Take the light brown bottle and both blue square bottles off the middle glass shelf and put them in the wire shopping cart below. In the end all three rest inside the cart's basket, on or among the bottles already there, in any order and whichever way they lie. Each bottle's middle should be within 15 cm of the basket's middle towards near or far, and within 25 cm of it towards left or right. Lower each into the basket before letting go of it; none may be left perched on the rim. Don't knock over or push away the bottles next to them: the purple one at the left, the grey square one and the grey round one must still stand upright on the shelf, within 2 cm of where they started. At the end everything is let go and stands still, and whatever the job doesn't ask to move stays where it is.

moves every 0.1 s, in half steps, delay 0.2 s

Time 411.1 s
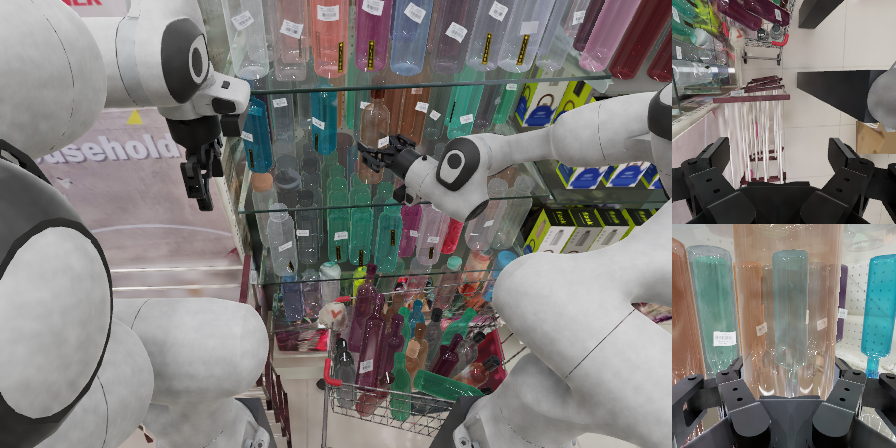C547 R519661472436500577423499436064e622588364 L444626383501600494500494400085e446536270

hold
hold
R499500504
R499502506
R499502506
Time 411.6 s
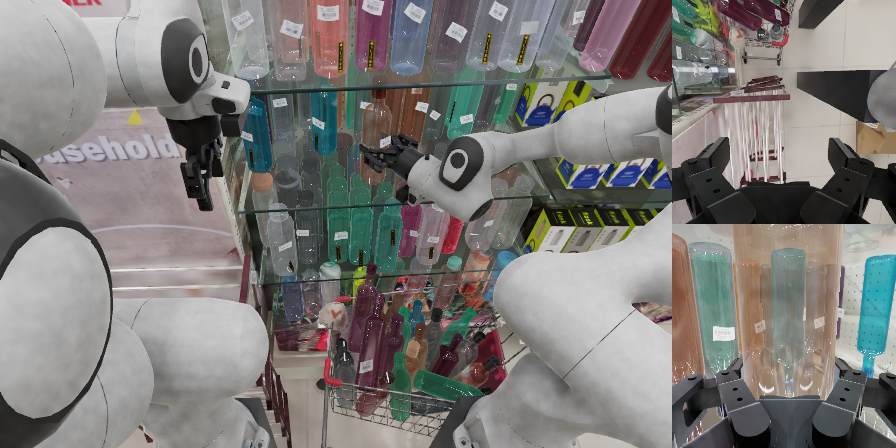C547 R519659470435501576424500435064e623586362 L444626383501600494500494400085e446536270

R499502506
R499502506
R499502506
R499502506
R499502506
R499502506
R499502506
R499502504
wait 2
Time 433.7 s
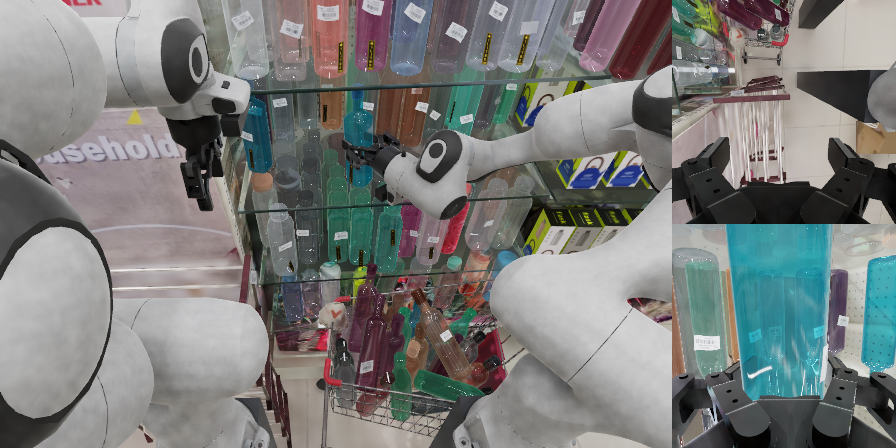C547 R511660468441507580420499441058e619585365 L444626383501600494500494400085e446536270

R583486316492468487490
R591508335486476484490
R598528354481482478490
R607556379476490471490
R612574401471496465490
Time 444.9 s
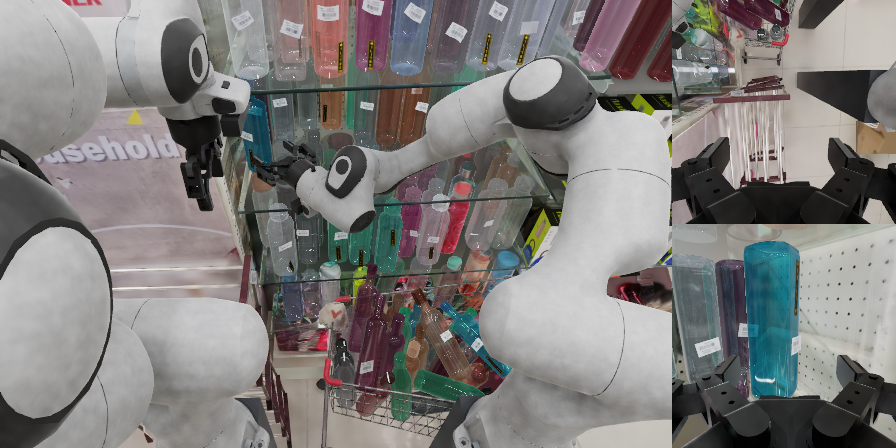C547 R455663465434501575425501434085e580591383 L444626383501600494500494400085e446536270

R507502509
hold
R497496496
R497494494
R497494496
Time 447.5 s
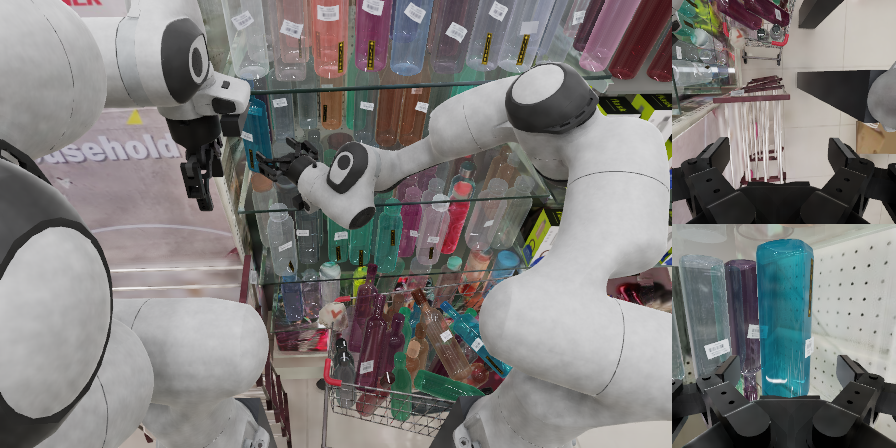C547 R456663468435501576424500435085e580594384 L444626383501600494500494400085e446536270

R432512584e425572514
R438518583e429582513
R451528573
R464536567496506503500
R477538557494506503500
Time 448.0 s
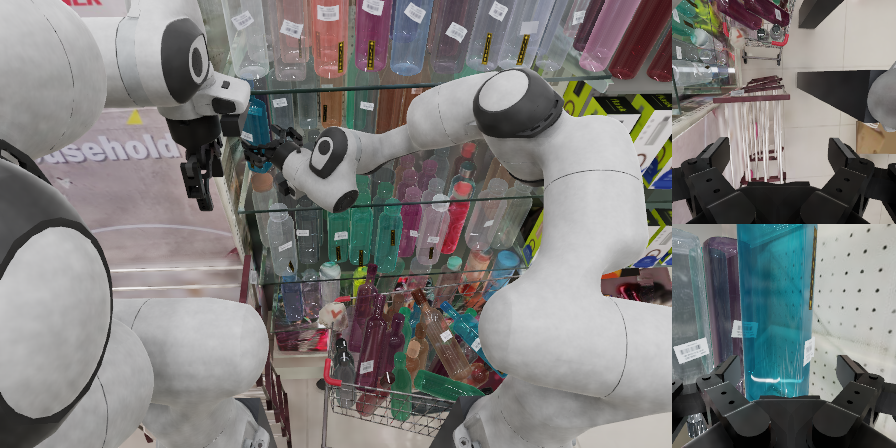C547 R445660478434500575425502434085e569596385 L444626383501600494500494400085e446536270

R484538548494506503500
R493534539494506503500
R498532531496504503500
R501530524496504503460
R505530522494504503460
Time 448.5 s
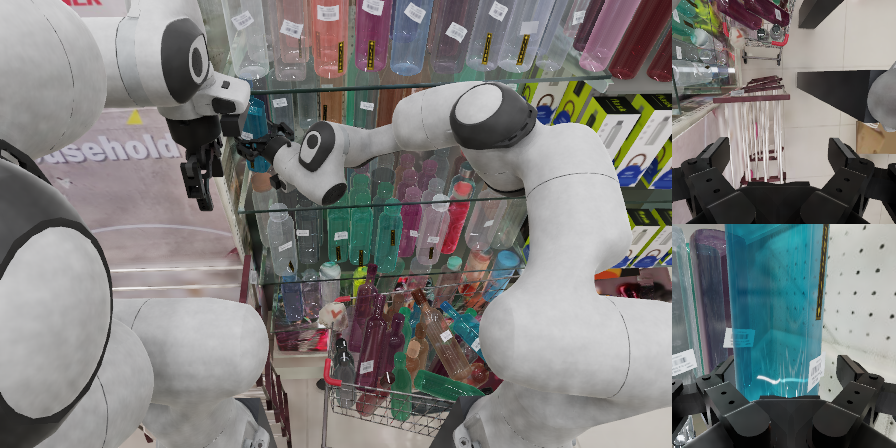C547 R440661484434500575425502434085e562601385 L444626383501600494500494400085e446536270

R505530520494504503460
R504530518494504503460
R504530514496504503460
R503528510496504503460
R503528504496502501460
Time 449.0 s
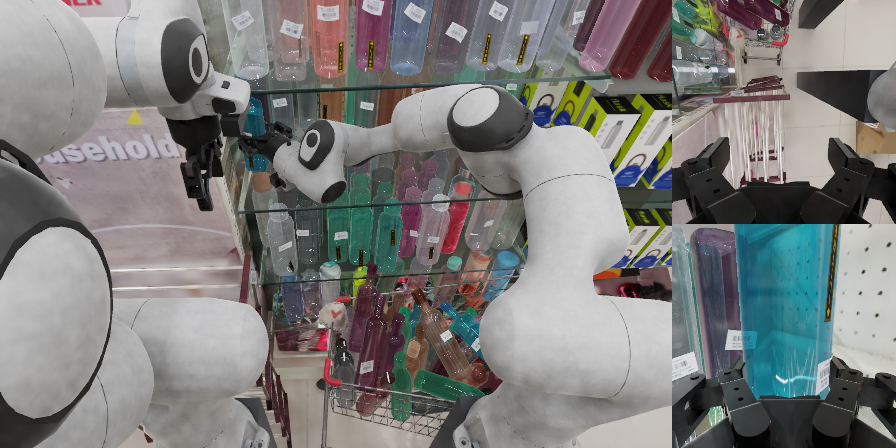C547 R440661486434499576424501434062e562603385 L444626383501600494500494400085e446536270

R504528499
R503528496
R503528494
R503528494
R507510489
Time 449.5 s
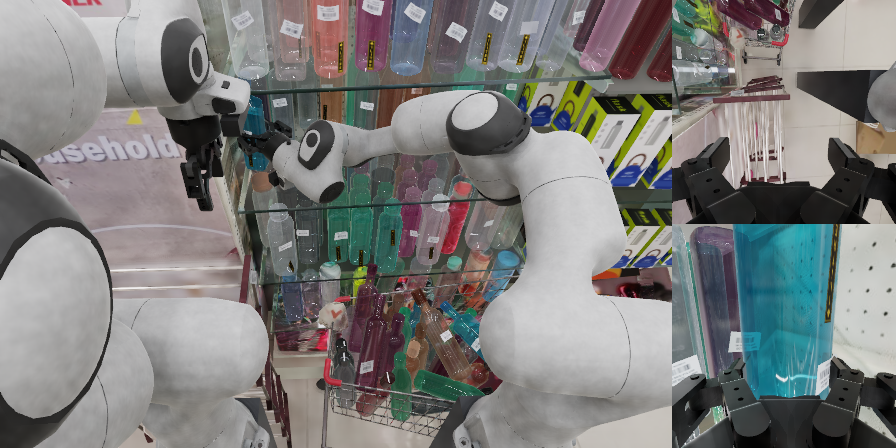C547 R440661488435498576424499435061e561606386 L444626383501600494500494400085e446536270

R510492485
R510492485e525494503
R510492485e525494503
R510492487
R511492489
R509492489
R509494489
R507494489
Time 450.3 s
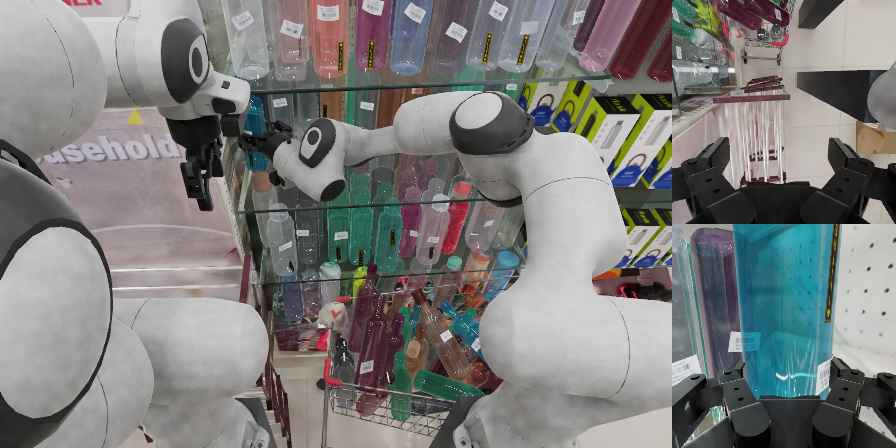C547 R441661487435500576424499435061e563606386 L444626383501600494500494400085e446536270

R505494491
R501494496
R500494498
R498494500
R498494500
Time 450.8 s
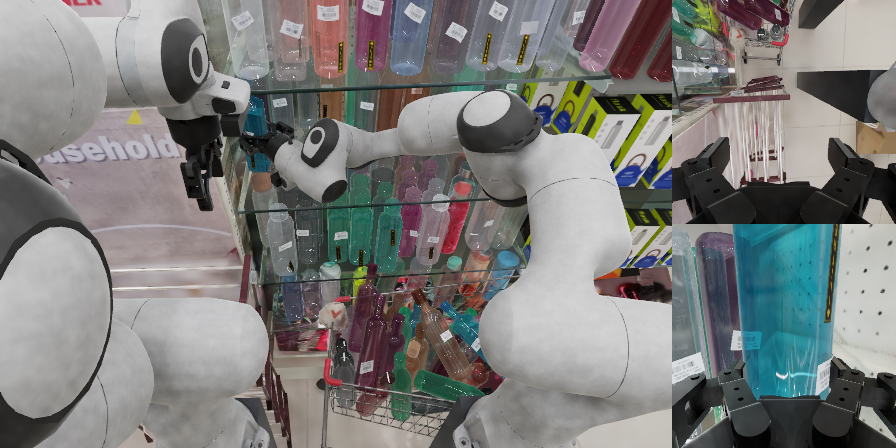C547 R442661486435501576424499435061e565606386 L444626383501600494500494400085e446536270

R498494500
R498494500
R498494502
R498494502
R500494502
R498496502
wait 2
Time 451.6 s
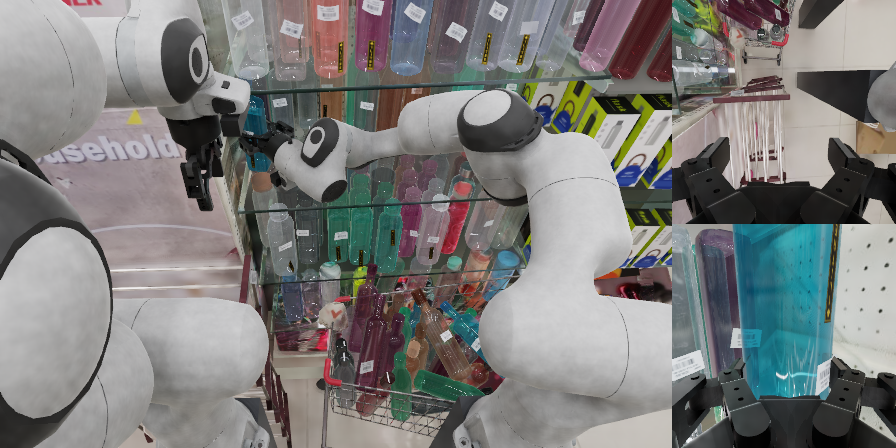C547 R442660486435501576424499435061e565605386 L444626383501600494500494400085e446536270

hold
hold
hold
hold
hold
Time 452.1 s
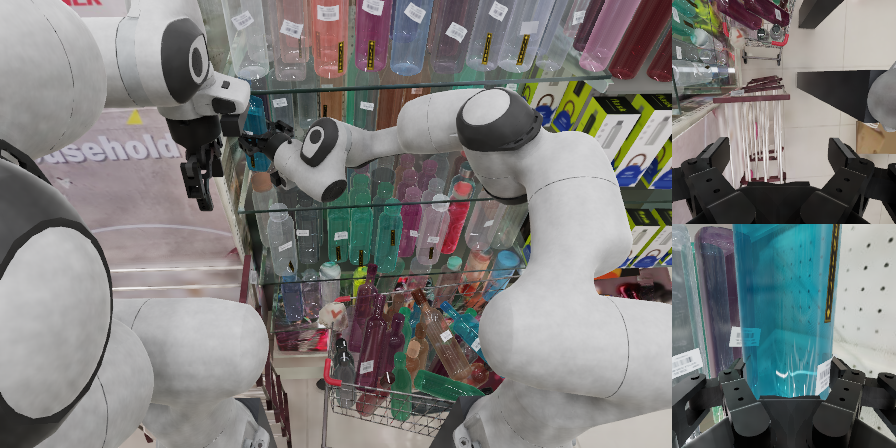C547 R441660486435501576424500435061e565605386 L444626383501600494500494400085e446536270

hold
R504496499
R506492497
R516486484
R526482470
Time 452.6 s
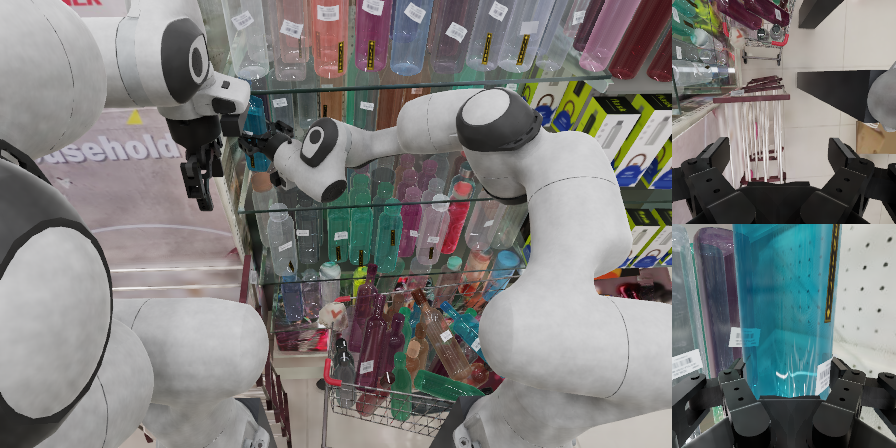C547 R441660486435500576424500435061e565604386 L444626383501600494500494400085e446536270

R549482445
R571482424e612468493
R600486404499498496490e645462485
R621486391499496494490
R644484384499492494490
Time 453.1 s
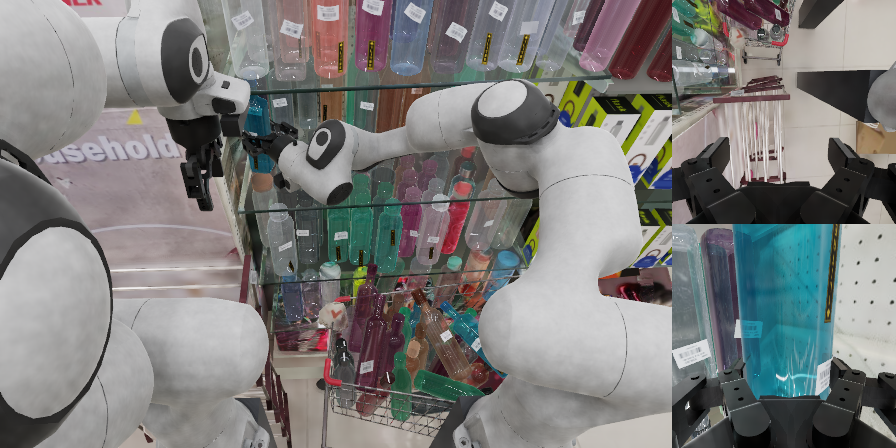C547 R446658481435501576424498435061e572600385 L444626383501600494500494400085e446536270

R656480379499490494490
R659472376501486494490
R659466372503484494490
R654466371501482494490
R651466371499480494490
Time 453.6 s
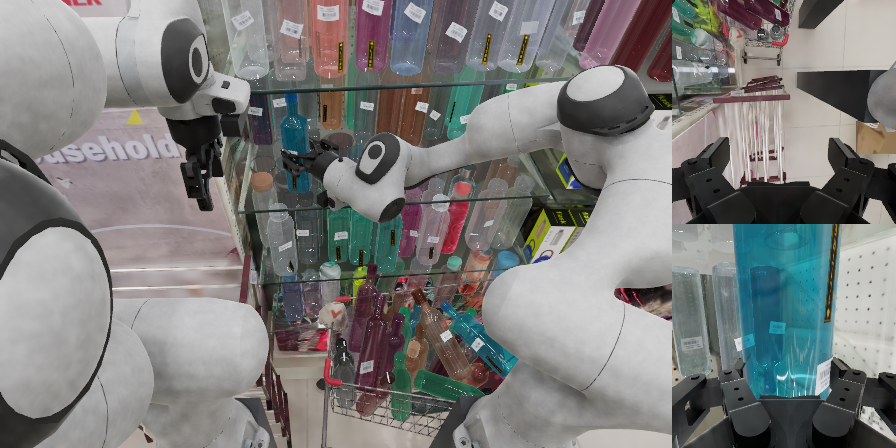C547 R474661464434507575425498434061e600593378 L444626383501600494500494400085e446536270

R649466376499480494490
R647466378501480494490
R642476381499480490490
R636488383496482488490
R622514387493480481490
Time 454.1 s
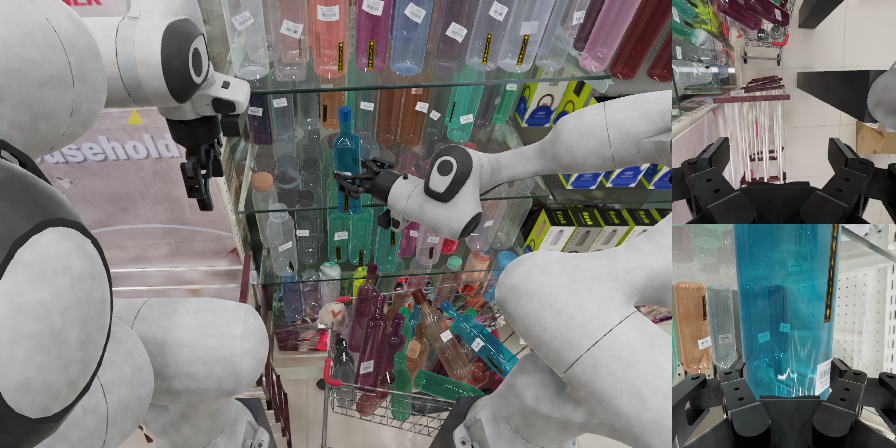C547 R505661443428513568431497428061e626584358 L444626383501600494500494400085e446536270

R611536393491480477490
R597562396488478469490
R590578401485478466490
R586590406483478464490
R587598408483478462490
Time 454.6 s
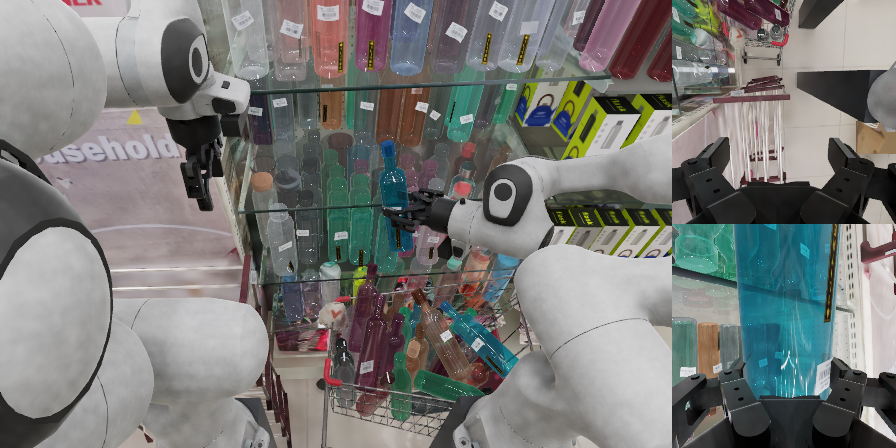C547 R531672422425531559437496422061e640581336 L444626383501600494500494400085e446536270

R589602410483478462490
R591602411483478462490
R591604413483478462490e488472500
R591604413483478462490e474460520
R584610418481476460490
